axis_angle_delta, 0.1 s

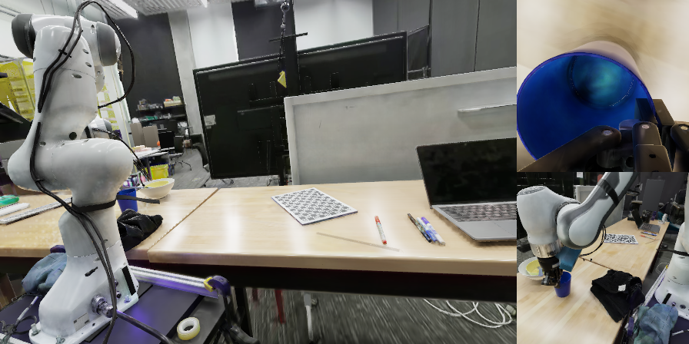R 382 379 86, 5 -9 -99, -48 87 -10, 4. Camera -380 -594 367, 90 37 -23, 35 -93 -12

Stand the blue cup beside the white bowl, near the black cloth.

position: 0.0 -0.1 0.0; rotation: 0.45 0.89 0.04 0.1; gripper: 3.0
